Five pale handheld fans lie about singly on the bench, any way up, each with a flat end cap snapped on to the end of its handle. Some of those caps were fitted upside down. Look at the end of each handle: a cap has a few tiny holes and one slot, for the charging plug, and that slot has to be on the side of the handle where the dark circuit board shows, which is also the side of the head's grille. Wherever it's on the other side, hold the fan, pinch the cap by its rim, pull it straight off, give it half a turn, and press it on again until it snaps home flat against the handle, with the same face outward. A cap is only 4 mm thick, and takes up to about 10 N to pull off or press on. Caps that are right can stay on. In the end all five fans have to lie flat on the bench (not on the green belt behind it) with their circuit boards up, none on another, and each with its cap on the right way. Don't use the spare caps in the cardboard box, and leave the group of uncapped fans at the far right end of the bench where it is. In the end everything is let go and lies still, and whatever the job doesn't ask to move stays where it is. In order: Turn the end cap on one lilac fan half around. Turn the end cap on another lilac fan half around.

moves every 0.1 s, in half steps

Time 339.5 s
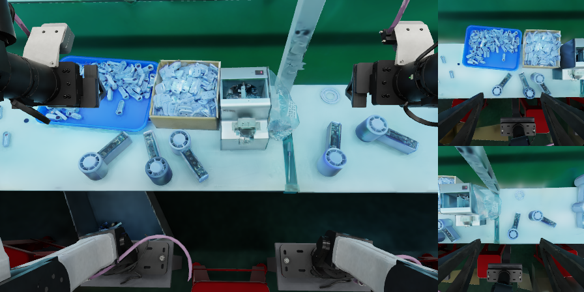C567 R572608321498591541600503500090 L435607323503588548600498499090

R516518495496506506500 L504524502490500499500
R533538491491512511500 L509548507482498499500
R560572481484522523500 L517592511464496497500
R576594478479526532500 L525624516452496496500
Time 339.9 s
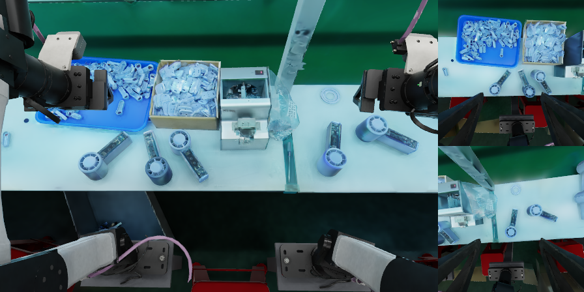C567 R577613319497593537600506492090 L436612324503591541600497499090

R584606477479528538500 L527640518446494496500
R580608481481528541500 L525642516444492495500
R578606480483526541500 L525638514446490498500
R576604482485526541500 L525636514446490498500
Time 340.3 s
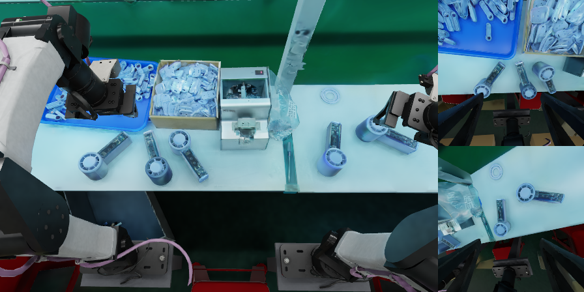C567 R595634312484596524591524466090 L441639328507599508600493502090

R578602480485526541500 L525628510448490498500
R578604478483528541500 L524620506450490498500
R578604478483528541500 L520584502462492499500
R580598479483530539500 L516552503474494498500
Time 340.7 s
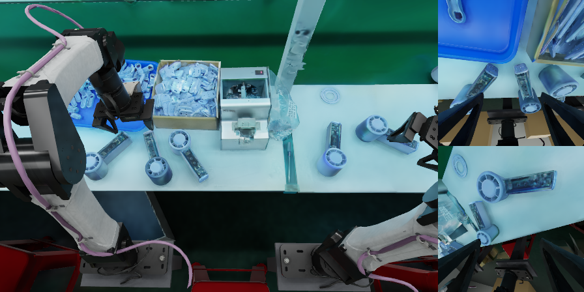C567 R610654307467593516576536446090 L444659329508598483600493506090

R580586483485530535500 L510516503488496499500
R574578482485530533500 L506498500492496499500
R551556486488522529500 L506494495494498500500
R527536488490518525500 L507494493492498499500
